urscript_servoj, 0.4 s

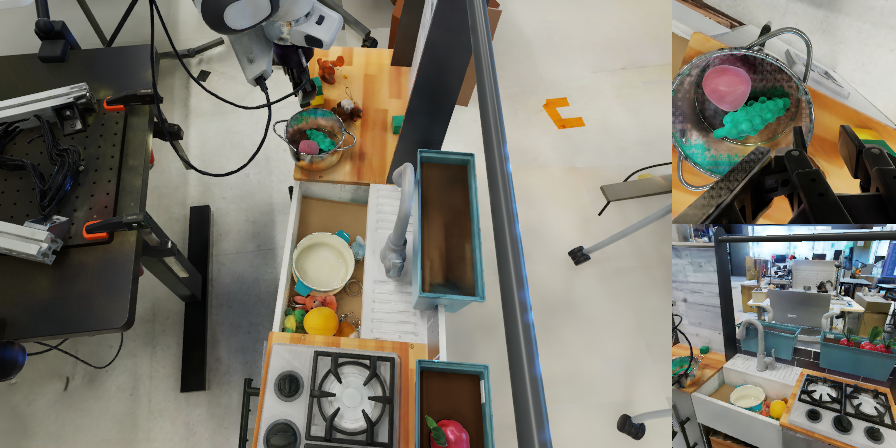R joints 7 50 8 -102 -13 155 5, 621 181 102, 4 2 -100, -33 94 1, 28. Camera 647 -460 779, 3 45 -89, 100 -8 -1
servoj([0.1224, 0.8702, 0.1480, -1.7834, -0.2258, 2.7002, 0.0871])
rq_move(170)

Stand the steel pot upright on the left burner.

servoj([0.1232, 0.8725, 0.1469, -1.7846, -0.2259, 2.7026, 0.0880])
rq_move(172)
